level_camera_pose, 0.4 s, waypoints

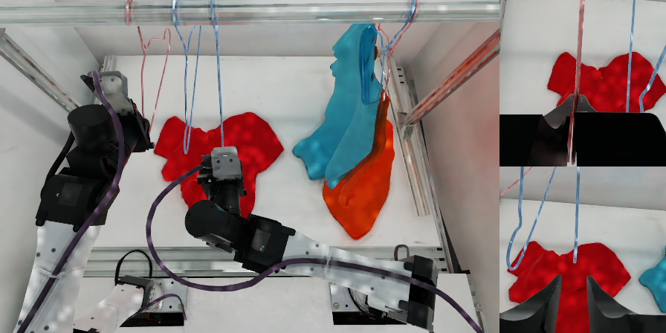R -49 579 229, -8 15 99, 100 0 8, 28. L -221 553 302, 2 46 89, 100 -10 2, 4. Camera 900, 1 94 35, 100 -1 0
R488645307492515599600500508028 L445638326502546589600490502004

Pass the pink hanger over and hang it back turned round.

R488645307492515599600500509027 L445640325503549587600491502036
